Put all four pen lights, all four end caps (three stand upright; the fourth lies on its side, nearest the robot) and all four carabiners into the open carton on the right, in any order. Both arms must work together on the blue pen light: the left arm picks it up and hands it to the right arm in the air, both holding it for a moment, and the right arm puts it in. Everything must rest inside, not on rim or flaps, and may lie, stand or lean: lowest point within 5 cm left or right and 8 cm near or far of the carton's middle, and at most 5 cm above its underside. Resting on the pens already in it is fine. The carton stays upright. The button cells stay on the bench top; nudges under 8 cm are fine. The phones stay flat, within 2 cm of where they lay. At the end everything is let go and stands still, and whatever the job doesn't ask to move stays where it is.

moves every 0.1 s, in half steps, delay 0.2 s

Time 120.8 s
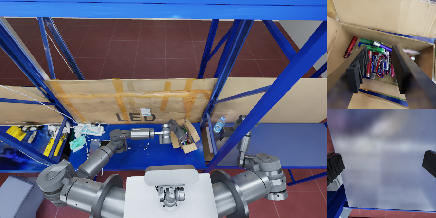C555 R635806388499600498600501507096e647788338 L546795400550581530550501413027e428737362

L358532506502518526500e399486544
L329534498499522531500e382482541
L308534485497524531500e367480537
L294532469495524532500e358476526
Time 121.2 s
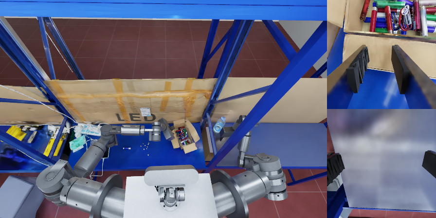C555 R635806388499600498600501507096e647788338 L519801400538589524537509408027e410735369

L288528454491524533500e358474516
L294522441489526531500e363474503
L305514430488524527500e371474493
L327506427487520524500e388476487
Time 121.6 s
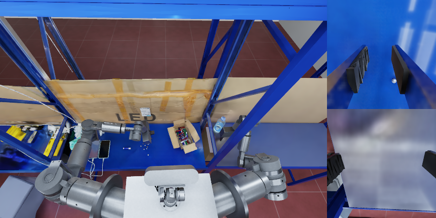C555 R635806388499600498600501507096e647788338 L473808391518597513515511402027e380730374

L360500434486518520500e410482482
L398498448489514513500e435488484
L444498470495506507500e460492489
L479498490e487498497
